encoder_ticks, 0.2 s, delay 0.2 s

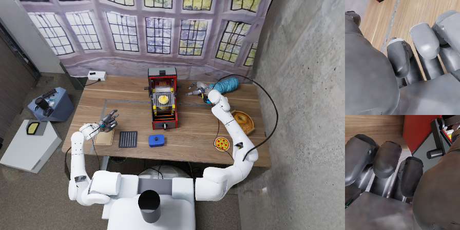R joints -11 -52 -40 -99 11 -35 28, 683 -153 259, 3 65 -76, -92 32 24, 58, tips -51 -131 238, -49 -202 239, -15 -137 142, 7 -135 145, 23 -142 130. L joints 62 34 -22 -104 -102 59 46, 548 336 158, 73 -68 -2, 6 8 -100, 53, tips -42 133 233, -41 197 234, -12 139 145, 10 140 147, 28 145 133. Camera -161 -49 1350, 52 0 -86, 4 -100 2
1923,1460,1595,918,2170,1651,2372,58,-51,-131,238,-49,-202,239,-15,-137,142,7,-135,145,23,-142,130,2753,2440,1797,860,884,2717,2569,53,-42,133,233,-41,197,234,-12,139,145,10,140,147,28,145,133

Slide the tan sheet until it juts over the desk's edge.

1992,1408,1515,842,2042,1695,2441,62,-51,-131,238,-49,-202,239,-15,-137,142,7,-135,145,23,-142,130,2832,2499,1735,882,843,2757,2554,56,-42,133,233,-41,197,234,-12,139,145,10,140,147,28,145,133
